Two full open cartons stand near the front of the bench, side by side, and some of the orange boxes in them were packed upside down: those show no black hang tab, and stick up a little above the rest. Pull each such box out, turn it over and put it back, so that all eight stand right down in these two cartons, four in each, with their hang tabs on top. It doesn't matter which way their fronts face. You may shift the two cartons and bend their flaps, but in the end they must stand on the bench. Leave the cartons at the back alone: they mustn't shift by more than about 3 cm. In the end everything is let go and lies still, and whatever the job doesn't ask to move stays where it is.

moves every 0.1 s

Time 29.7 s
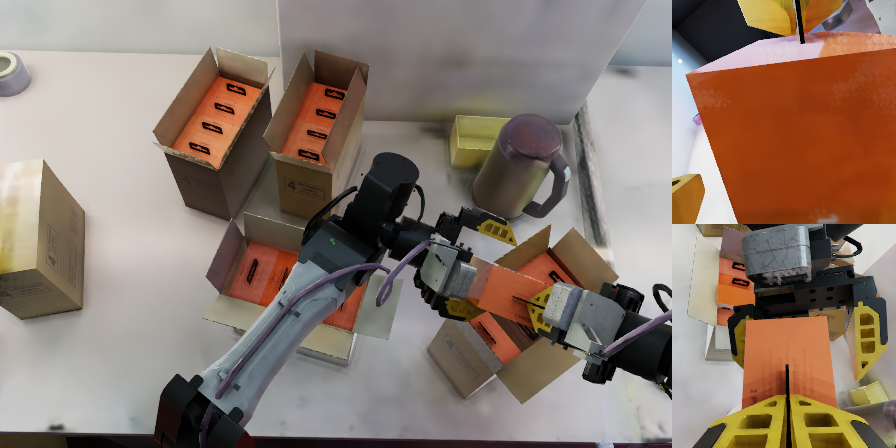C560 R561641309435551556534454582001 L559653321594512468467559427084

R502492500504501501499 L464506517496488504500
R503492500504501501499 L465507520493484506500
R504492501504501501499 L473512518489482509500
R506493501500508502499 L484522515483480512500
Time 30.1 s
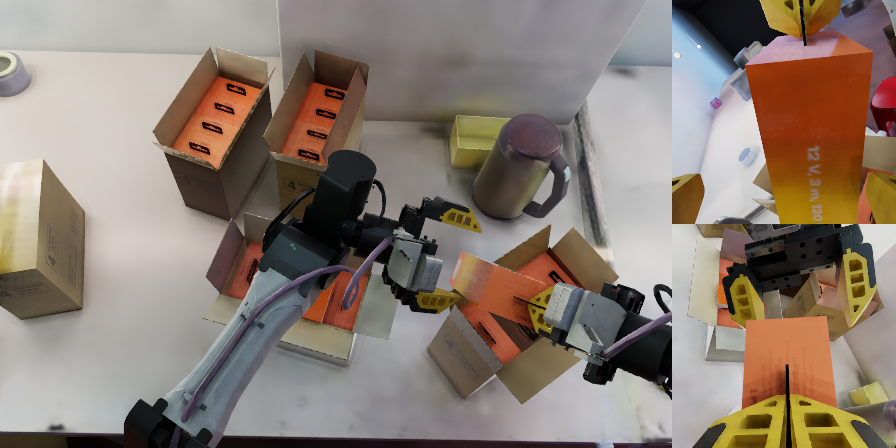C560 R562640308435551557535454581001 L549649324597513479475559423084

R508495502497515502499 L490528517478478515500
R511496504494522503499 L491532519476476516500
R513498504493526504499 L491534520475475517500
R516500506492529505499 L489536518474474517500
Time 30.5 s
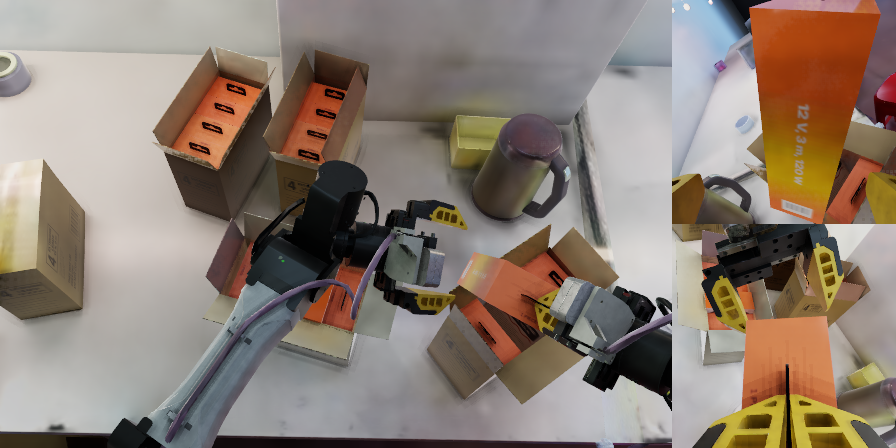C560 R563639308443551564549459577001 L546652326598520494485546412084

R519503508492531505499 L487535516474473516500
R520503508494531505499 L489532514479479513500
R521502508496531505499 L492528512484485510500
R518510509498526504499 L496525511488490508500
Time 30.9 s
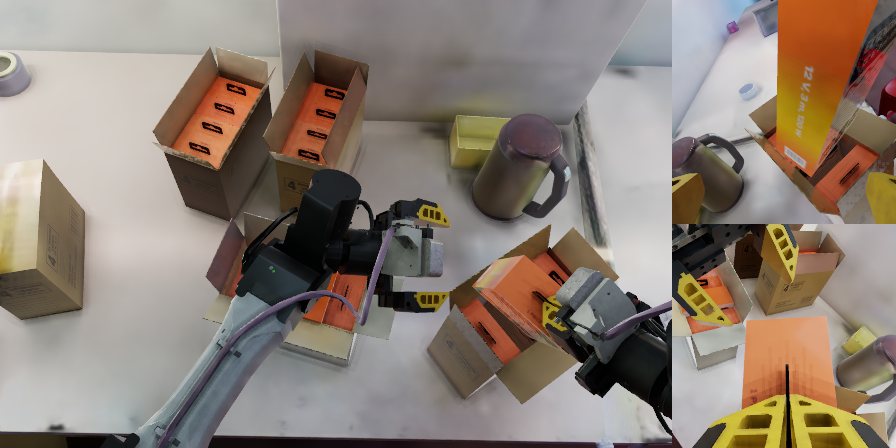C560 R566639308456552573569467565001 L544655328596526506496534406084

R516517511499522503499 L497525509490492507500
R512517510499516501499 L497523507491494507500
R508514508501511501499 L498520505493496505500
R503509508502507502499 L499513504495498503500
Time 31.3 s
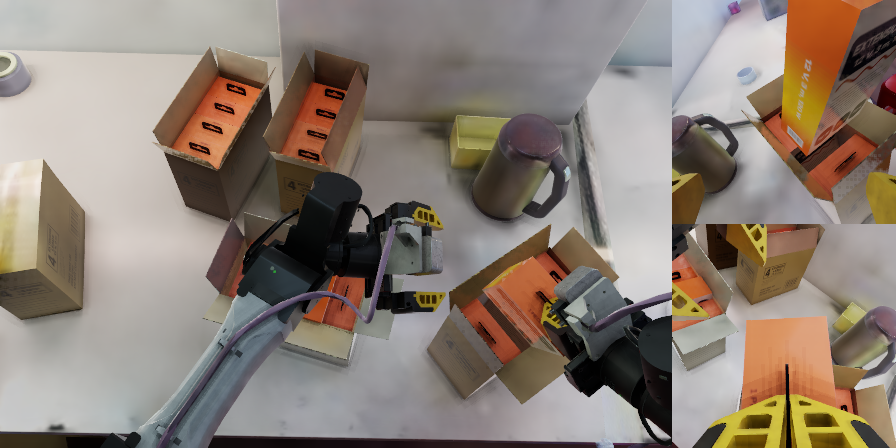C560 R569645310465554577577470556001 L543659329595531509500528404084

R502510507503505501499 L500509503497499502500
R501508507502504500499 L501505502
R501506507503504500499 L501503502
R502506507503504500499 L501502502
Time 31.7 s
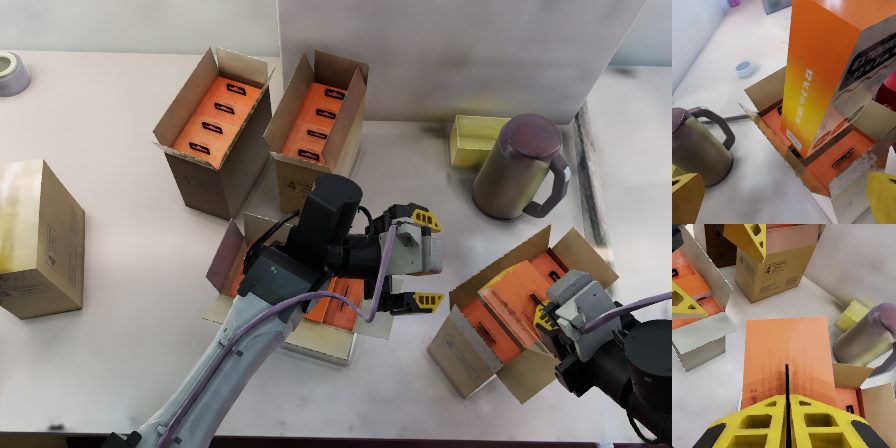C560 R568649310465554577577470556001 L543660330594533509500526403084

R503507506503504500499 L501502502
R503506506502504500499 L502501501
R503503506502504500499
R503500505502504500499 L501498500
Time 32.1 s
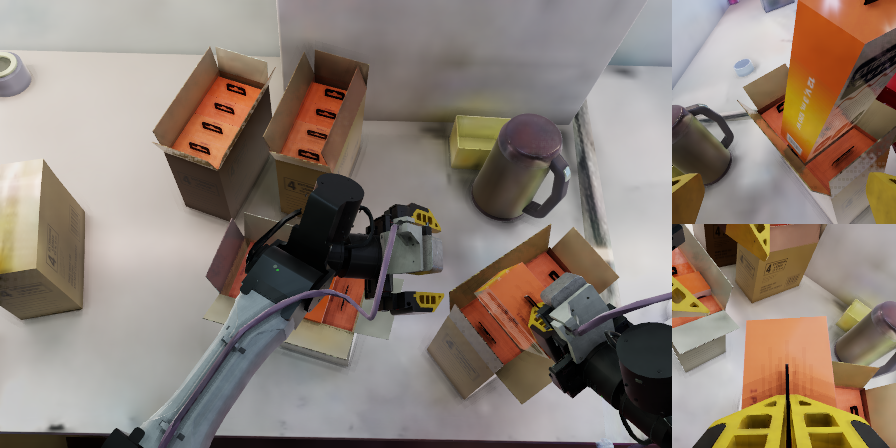C560 R567651311465553577578470556001 L543661330594533509500525403084

R503500504502503499499 L500497500
R504499504502503499499 L500497500
R505500504502504499499 L500497500
R504500503502503499499 L500497499
